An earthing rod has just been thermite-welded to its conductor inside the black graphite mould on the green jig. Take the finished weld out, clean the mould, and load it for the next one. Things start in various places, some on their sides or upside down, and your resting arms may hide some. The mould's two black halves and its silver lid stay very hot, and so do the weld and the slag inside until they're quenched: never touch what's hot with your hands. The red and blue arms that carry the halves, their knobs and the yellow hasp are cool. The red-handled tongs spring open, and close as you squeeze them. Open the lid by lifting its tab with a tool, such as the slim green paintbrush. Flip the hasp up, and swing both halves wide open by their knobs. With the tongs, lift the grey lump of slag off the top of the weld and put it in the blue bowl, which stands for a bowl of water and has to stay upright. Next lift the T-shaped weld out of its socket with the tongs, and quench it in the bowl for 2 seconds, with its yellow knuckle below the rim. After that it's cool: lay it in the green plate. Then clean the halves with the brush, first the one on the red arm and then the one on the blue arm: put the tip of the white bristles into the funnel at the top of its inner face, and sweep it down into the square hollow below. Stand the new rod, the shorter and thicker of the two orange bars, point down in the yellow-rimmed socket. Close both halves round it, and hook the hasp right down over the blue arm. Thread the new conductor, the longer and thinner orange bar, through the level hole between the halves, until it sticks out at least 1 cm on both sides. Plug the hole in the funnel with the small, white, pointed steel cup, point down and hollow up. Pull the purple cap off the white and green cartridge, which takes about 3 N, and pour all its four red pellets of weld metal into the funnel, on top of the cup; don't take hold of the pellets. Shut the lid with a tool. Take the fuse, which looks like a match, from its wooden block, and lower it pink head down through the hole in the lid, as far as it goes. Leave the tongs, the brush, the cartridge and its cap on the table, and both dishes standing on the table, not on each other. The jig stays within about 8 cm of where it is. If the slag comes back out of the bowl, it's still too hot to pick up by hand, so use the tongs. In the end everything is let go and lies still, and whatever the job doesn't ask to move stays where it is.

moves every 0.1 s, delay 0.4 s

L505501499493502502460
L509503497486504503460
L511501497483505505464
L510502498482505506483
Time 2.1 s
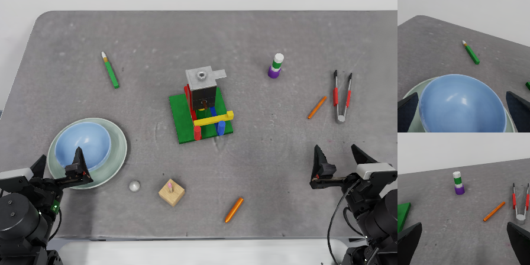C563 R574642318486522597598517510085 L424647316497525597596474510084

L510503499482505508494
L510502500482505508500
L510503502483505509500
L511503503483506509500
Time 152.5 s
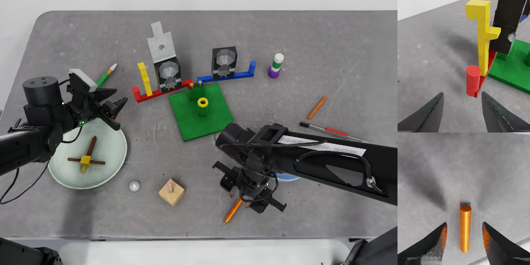C563 R524672295489599487580501440035 L452650357557544569577502436035

L509497495499504497500
L509498494499504498500
L509498494499504498500
L509498495499504498500
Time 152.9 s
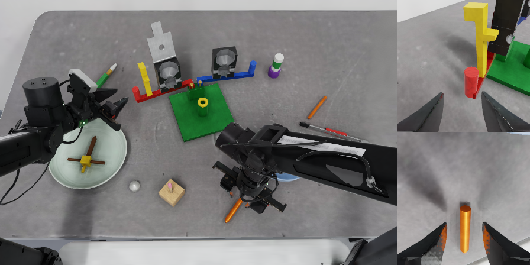C563 R524672295489599487580501440035 L452650357557543570577502436035

L509498495499504498500
L509498495499504498500
L509498495500504498500
L509498495500504498500
L507497496500503498500
L506498496500503498500
L506498496500503498500
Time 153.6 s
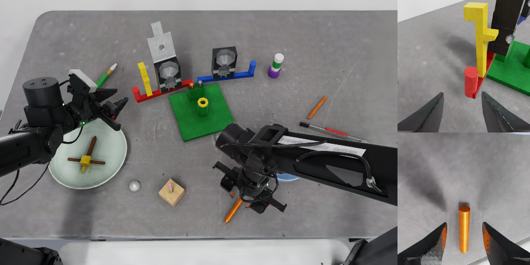C563 R524672295489599487580501440035 L452650357557544569576502436035

L506498496500503498500
L506498496500503498500
L506498496500503498500
L504498498
L504498498
L504498498
L504498498
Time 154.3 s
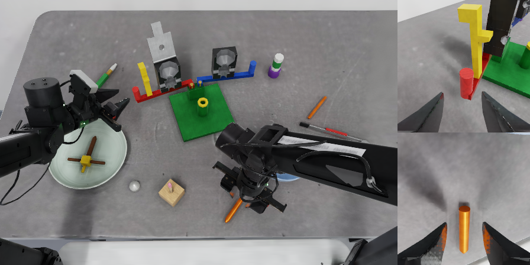C563 R524672295489599487580501440035 L453650356559543568575501434035

L504499498
L504498498
L503499498
L502499499
L502500498
L502500498
L502500499
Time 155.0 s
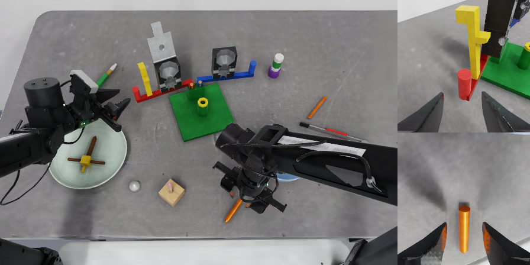C563 R524672295489599487580501440035 L454650356560543568575501434035

L502499499
L502499499
L502499499
L502499499
L502499499
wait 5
R499503499
R498507498
R497510498
R496510498
R497506500
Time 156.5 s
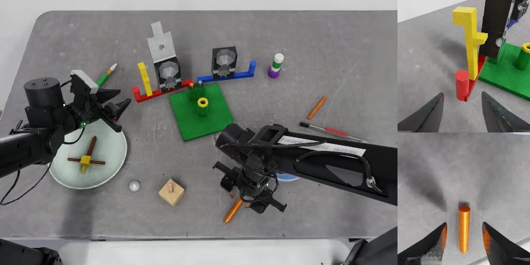C563 R525673295489599487580501440035 L454649356561542567574500433035

R498502501
R498501501501501501465
R499501501501501501465
R499500501500500501480
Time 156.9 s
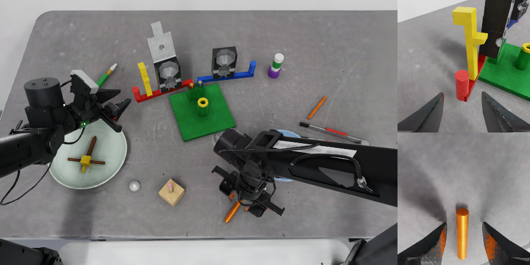C563 R524676293490599486580500440035 L454649356561542567574500433035

R499499501500500501489
R499499501500500501490
R499499501500500501490
R499486501
